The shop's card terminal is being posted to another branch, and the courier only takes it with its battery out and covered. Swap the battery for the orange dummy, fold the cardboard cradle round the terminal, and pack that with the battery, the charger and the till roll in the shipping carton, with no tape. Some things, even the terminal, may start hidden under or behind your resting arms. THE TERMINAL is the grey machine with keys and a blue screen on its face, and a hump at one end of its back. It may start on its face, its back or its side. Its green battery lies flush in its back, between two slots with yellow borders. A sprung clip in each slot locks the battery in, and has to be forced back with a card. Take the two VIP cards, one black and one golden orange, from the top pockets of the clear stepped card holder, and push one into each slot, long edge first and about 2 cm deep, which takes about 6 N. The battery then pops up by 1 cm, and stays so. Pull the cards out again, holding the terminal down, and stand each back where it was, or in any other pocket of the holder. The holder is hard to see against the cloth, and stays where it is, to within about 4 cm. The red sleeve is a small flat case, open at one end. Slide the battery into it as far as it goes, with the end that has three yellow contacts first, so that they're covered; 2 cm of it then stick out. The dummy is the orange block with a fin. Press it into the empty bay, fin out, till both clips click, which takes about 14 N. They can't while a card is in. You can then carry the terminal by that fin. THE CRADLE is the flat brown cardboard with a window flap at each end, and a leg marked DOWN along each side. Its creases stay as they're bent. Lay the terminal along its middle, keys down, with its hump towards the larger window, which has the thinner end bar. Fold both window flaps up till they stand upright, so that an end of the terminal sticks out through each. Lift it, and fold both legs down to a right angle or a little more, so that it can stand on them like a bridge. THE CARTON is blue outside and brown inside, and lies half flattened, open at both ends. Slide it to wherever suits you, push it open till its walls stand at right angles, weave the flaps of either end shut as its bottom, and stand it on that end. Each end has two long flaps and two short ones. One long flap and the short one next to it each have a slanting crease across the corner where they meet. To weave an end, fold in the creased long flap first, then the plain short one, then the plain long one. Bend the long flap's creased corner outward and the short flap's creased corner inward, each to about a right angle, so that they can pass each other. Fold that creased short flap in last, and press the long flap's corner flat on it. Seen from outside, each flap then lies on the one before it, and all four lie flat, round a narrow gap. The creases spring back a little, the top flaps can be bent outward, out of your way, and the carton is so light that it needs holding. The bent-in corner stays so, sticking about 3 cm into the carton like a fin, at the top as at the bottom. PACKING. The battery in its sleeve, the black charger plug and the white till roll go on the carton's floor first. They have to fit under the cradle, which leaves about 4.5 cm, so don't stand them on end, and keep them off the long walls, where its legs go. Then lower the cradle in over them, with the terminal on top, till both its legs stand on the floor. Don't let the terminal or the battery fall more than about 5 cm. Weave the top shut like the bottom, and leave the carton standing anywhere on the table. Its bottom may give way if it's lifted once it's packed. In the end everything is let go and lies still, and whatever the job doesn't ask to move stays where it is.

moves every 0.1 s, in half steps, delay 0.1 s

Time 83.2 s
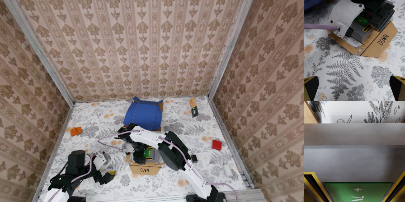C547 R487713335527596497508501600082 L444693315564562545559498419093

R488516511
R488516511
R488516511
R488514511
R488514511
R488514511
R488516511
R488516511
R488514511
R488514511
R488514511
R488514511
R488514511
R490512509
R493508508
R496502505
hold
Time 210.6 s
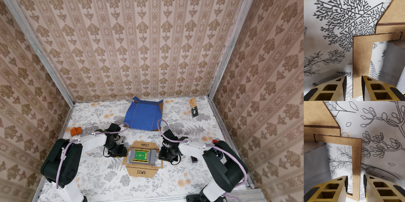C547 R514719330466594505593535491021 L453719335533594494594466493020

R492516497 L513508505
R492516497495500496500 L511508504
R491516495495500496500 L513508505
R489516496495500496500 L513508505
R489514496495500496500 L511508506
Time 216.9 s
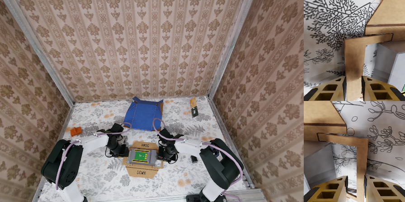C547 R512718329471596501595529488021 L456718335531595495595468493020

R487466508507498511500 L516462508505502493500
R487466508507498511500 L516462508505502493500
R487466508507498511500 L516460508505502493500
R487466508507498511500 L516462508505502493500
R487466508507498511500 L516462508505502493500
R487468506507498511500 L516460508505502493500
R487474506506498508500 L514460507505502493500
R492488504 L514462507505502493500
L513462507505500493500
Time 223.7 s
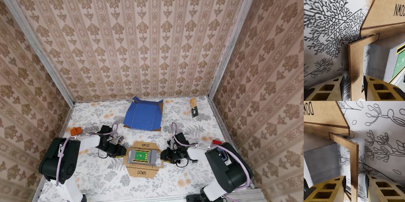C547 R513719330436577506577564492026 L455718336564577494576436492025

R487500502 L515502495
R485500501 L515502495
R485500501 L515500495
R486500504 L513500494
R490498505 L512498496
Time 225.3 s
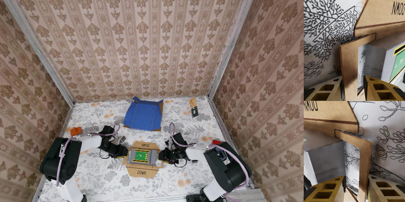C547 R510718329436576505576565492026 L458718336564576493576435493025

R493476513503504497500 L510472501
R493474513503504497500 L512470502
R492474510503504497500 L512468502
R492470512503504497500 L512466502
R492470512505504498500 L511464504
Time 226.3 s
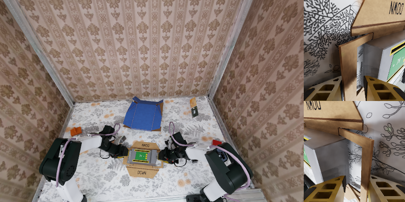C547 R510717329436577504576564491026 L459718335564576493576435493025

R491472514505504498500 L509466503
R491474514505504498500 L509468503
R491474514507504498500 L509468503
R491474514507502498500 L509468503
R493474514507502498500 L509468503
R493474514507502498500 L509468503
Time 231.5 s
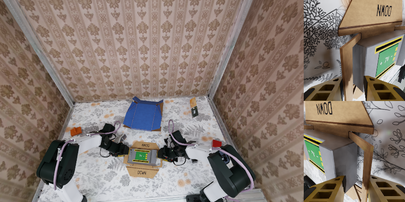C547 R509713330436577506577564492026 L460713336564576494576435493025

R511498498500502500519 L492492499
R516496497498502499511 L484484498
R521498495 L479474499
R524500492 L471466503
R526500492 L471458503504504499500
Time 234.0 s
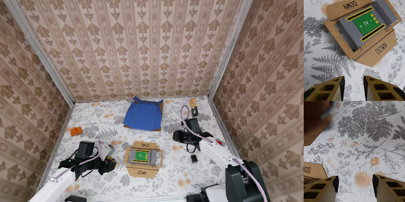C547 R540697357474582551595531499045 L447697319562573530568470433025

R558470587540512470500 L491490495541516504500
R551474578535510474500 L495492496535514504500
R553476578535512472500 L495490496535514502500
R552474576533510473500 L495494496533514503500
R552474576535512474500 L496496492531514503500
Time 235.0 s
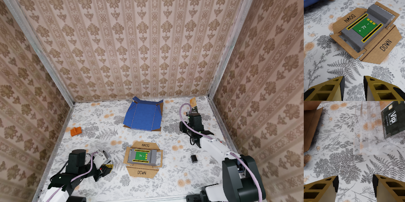C547 R552690374497567574600509496045 L443693316562564545561496421025

R530486542519506488500 L504504495507508498500
R526486539517506489500 L506504496507508498500
R525488537517506489500 L506504496505508498500
R525490537515506488500 L506506496505506498500
R526488535515506488500 L506506496503506497500
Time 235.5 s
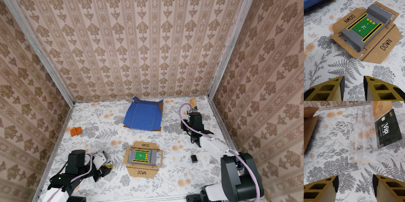C547 R555689378501563578600505495045 L443693316562563546560498420025

R525490532514506490500 L506506496503506497500
R522490529513506494500 L506506496503506497500
R518492526510506495500 L506506496503506497500
R517496523508504494500 L506506496503506497500
R516496521508504494500 L506508496501506496500
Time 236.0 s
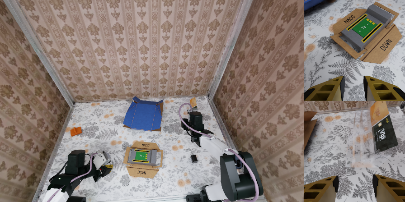C547 R556688380503560580600502495045 L443693316562563546560499420025

R516496521508504494500 L506506496503506497500
R516496521508504494500 L506506496503506497500
R516498521508504496500 L506506496503506497500
R516498521508506496500 L506508496501506496500
R516498521508506496500 L506508496501506496500
R514498520508504496500 L506506496503504497500
R514498520508504496500 L506506496503504497500
R514498520508504496500 L506506496503504497500
R514498520508504496500 L505508498
R514498520508504496500 L505508498
R514498520508504496500 L505508498
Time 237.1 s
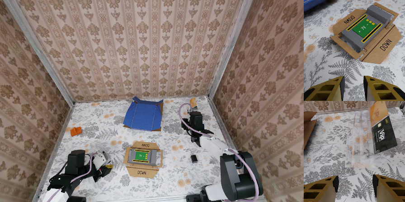C547 R556688380503560580600502494045 L443692316563563546560499420025

R513496517508504496500 L505508498
R509494512506504496500 L505508498
R504492508 L505508498
R502496505 L505508498
R501496504 L506508496
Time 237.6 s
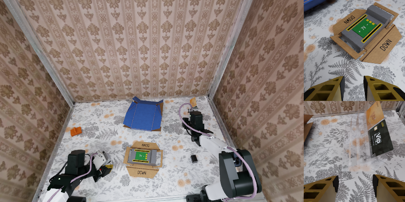C547 R558688382506558581600500492045 L443693315563563546560499420025

R499496504 L505504498503504497500
R499496504 L506496502505504498500
R499498504 L505494504505504498500
R499498504 L505494504505504498500
R499498504 L504494506505504498500
R499498504 L504492506507504498500
R499498504 L504492506507504498500
R499498504 L504490506508504496500
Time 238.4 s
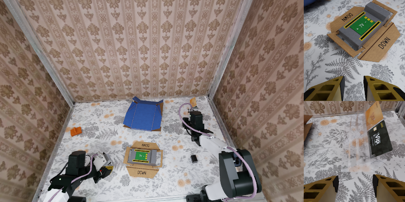C547 R558688382506558581600500492045 L444694314563563545559497420025

L504492506508502496500
L504492506507502498500
L502494505507502498500
L502494507505502498500
R506490508495498507500 L502494507505502498500
R514482515492496512500 L502494505505502498500
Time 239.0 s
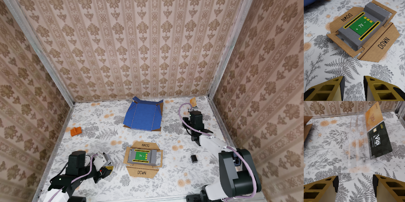C547 R558688382507558582600500492045 L444694314564563544559497419025

R529476532484494522500 L502492507507502498500
R535488534472488530500 L502492507507502498500
R531506532461484537500 L502494507507502498500
R523522525456480541500 L502492507507502498500
R515536518452478546500 L502492507507502498500
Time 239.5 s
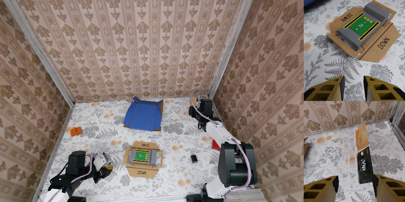C547 R569677395503560580599511489045 L444694314564563544559497419025

R511542512453476549500 L502492507507502498500
R494542492461480539500 L502492507507502498500
R489544488463480538500 L502494507507502498500
R486538486464480536500 L502494505507502498500
R492532499468482535500 L502494505
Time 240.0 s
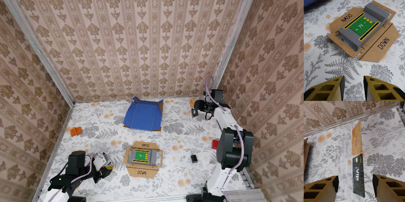C547 R577679404486571569596527491045 L444694314564563544559497419025

R493532485473486529500 L502496505
R487534476474488527500 L502496505
R481532476476488525500 L502496505
R484526486479488524500 L502496505
R488528485479490524500 L502496505
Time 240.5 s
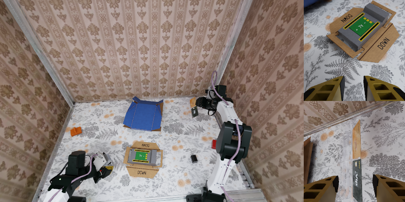C547 R580680408477574563593536492045 L444694314564563544559497419025

R488528481479490522500 L502496505
R487528478481490523500 L501498504
R485530478481490523500
R486528480482492521500
R484526479483492519500
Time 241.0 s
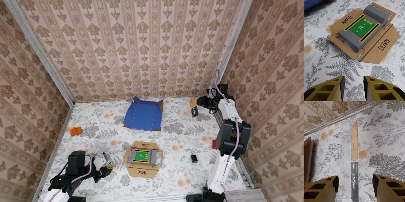C547 R582682410472576559591540492045 L444694315565562545558498419025

R481522476485492518500
R480518474486492516500
R480516474488494517500
R481516476488494517500
R481516476488494517500
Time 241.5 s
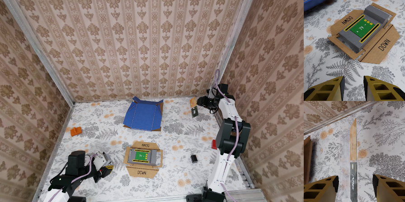C547 R582683410471576558591541492045 L444693315565561545558499419025

R481516476488494515500
R481518476488494515500
R481516476488494515500
R481516476488494515500
R481518476488494515500
R481518476488494515500
R481516476488494515500
R481518476488494515500
R481518476488494515500
R481518476488494515500
R481518476488494515500
R481516476488494515500
R485516478489496513500
R488516481490496511500
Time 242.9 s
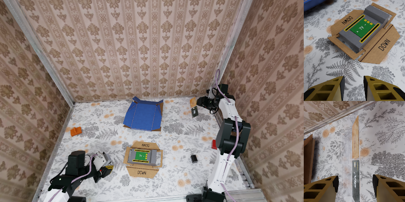C547 R581683409468576557590543493045 L444694315565561545558499419025

R490514486490498509500
R490514486491498507500
R491512488494498506500
R493510491494498506500
R493508491494498506500
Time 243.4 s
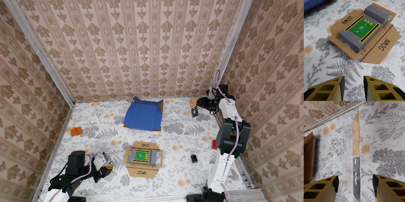C547 R580684408467577555589544492045 L444694315565561545558499419025

R493508491494498506500
R493508491496498505500
R492504493496498505500
R492504493496498505500
R492504493496498505500
R492504493496498505500
R492504493496498505500
R494504494496498505500
R496504494
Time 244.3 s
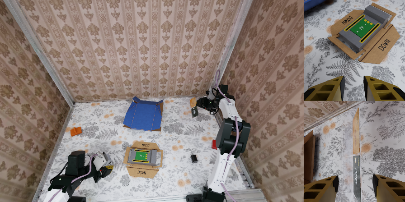C547 R580685407466577554589545492045 L444694315565561545558499419025

R497504497
hold
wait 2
R498508499501500504500
R496516499501500509500
R496522501500500513500
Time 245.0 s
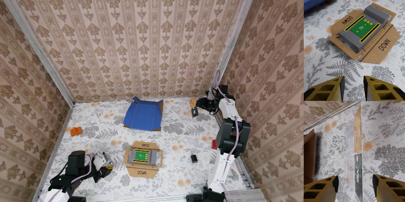C547 R579685407464577553588547492045 L444694315565561545558499419025

R494532500501500515500
R493536502501502515500
R491536501503502516500
R492532506503502516500
R494528506505502517500
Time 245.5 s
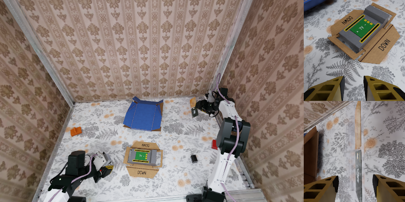C547 R578689406457574552584553493045 L444694315565561545558499419025

R497522508504502514500
R496522505504502512500
R494522504504502512500
R492522504502504511500
R494522504502504513500
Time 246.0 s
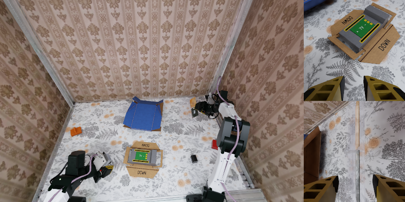C547 R577693406452570553580559494045 L444694315565561545558499419025

R496522505502504513500
R497520501502502511500
R498518499502502507500
R497512501
R497508501
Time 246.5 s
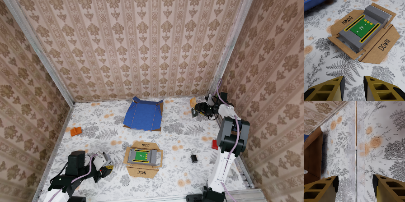C547 R576695406449568554578563494045 L444694315565561545558499419025

R497508501
R498510499
R498510499
R498510499
R498510499
R498510499
R498508499
R497506501
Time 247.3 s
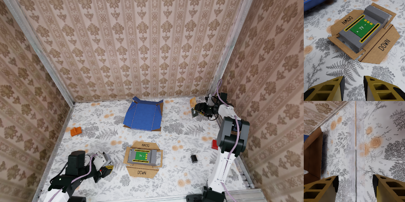C547 R576695407449567554577563494045 L444694315565561545558499419025

R498506499
R498506499
R498506499
R498506499
R498506499
R498506499
R498506499
R498506499
R498504499
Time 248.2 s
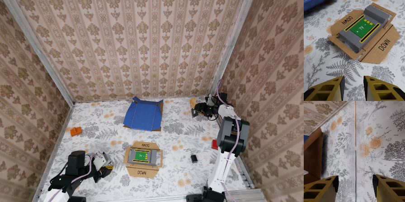C547 R576695407449567554577564494045 L444694315565561545558499419025

hold
hold
hold
R500500500500500500460
R500500500500500500460
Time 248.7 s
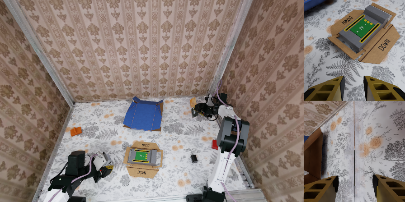C547 R576696407449567554577564494035 L444694315565561545558499419025

R500500500500500500476
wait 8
R501496498
R501488498501500498500
R501482498503500499500
R501474498505500498500
R501468498505500498500
R501462498508500496500
R501454498508500496500
R501448498510500495500
R501438498512500496500
R501428498515500495500
R501418498517500493500
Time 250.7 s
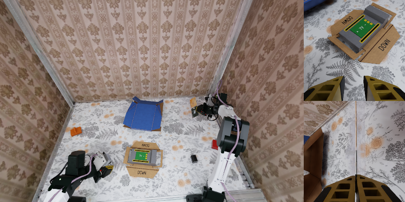C547 R576695407449566555576564494001 L444694315565561545558499419025

R501410498519500494500
R499402496520502492500
R498396493522500493500
R487396472523494489500
R473402450524486487500
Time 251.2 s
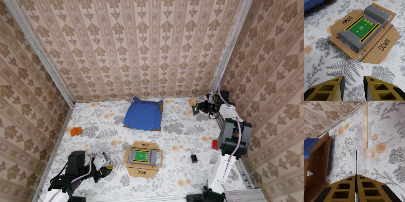C547 R576686407450563559578563498001 L444694315565561545558499419025

R454422433521478484500
R441440428521470482500
R431456425519464481500
R441464445515470486500
R437466446515468486500
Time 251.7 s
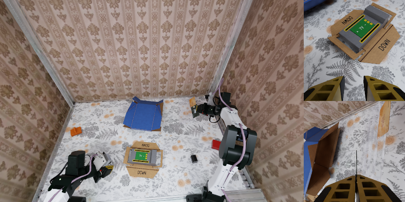C547 R570680395449563558582556511001 L444694315565561545558499419025

R434466440515466486500
R423468430516462485500
R417466428517460483500
R415468427517460483500
R421472429517460483500
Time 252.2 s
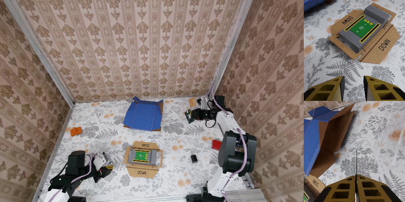C547 R558680385443565551582549529001 L444694315565561545558499419025

R423478430515462482500
R425482431515462482500
R428484434515464482500
R429488437516464480500
R431490437514466478500
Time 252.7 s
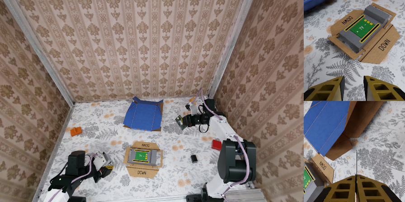C547 R542680374437566541576541551001 L444694315565561545558499419025

R435492439514468478500
R434492440514468478500
R436494441514468478500
R439494444514468478500
R439498444514468478500
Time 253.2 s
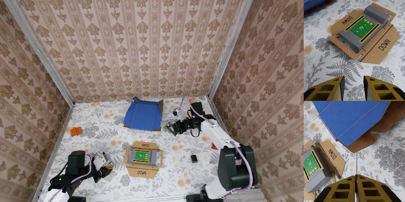C547 R527682363436570530566531569001 L444694315565561545558499419025

R438498446516468478500
R442498449516470480500
R441498451516470480500
R440498455517470481500
R441498458517470481500
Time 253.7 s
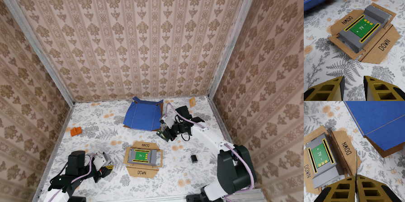C547 R512685354437575520552522583001 L444694315565561545558499419025

R439502461517470481500
R437506469517470481500
R437508475517470481500
R430506482517470481500
R427500489519470481500
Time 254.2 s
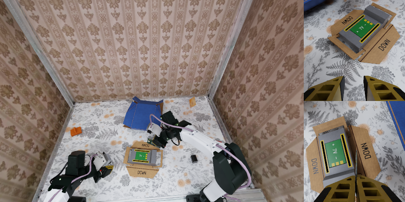C547 R498690344442581510534513593001 L444694315565561545558499419025

R429496492521472484500
R455494497515480486500
R468500501513484488500
R473502505512486489500
R469504504512486489500
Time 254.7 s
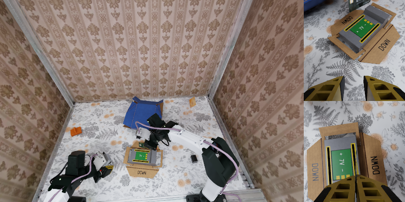C547 R487693342446584506521506598001 L444694315565561545558499419025

R470502502512486491500
R473496505511488493500
R476492508512490496500
R483488507512492496500
R487490506511494498500
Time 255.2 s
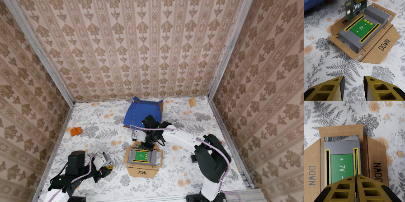C547 R483697341449586504515504599001 L444694315565561545558499419025

R488492509511494498500
R490498509509496499500
R490502509509496499500
R490498509511496500500
R491496507511496500500
